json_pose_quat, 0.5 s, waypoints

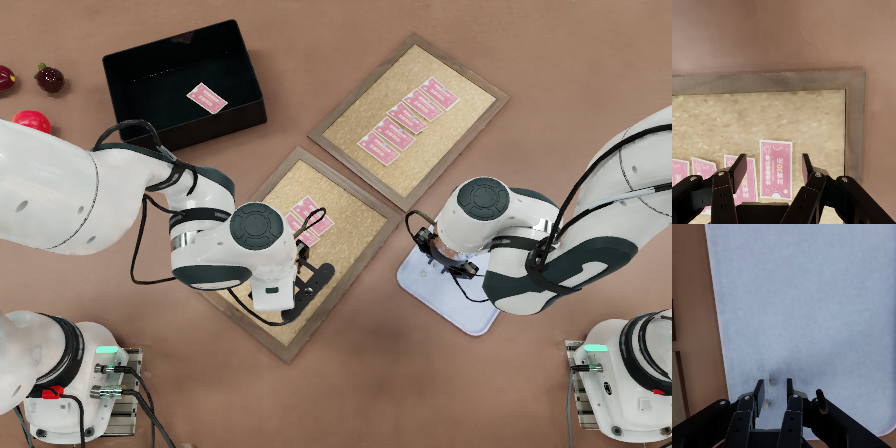R 183 -188 27, 0 0 -100, -65 -76 0, 29. L 140 129 53, 1 0 -100, -76 65 -1, 65. Camera -91 12 1038, 34 1 -94, 0 -100 -1
{"right": {"position": [0.183, -0.188, 0.027], "rotation": [0.000, -0.939, 0.345, -0.001], "gripper": 0.029}, "left": {"position": [0.140, 0.129, 0.053], "rotation": [0.002, -0.419, 0.908, -0.002], "gripper": 0.065}}

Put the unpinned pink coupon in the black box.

{"left": {"position": [0.140, 0.129, 0.010], "rotation": [-0.001, -0.394, 0.919, 0.000]}}
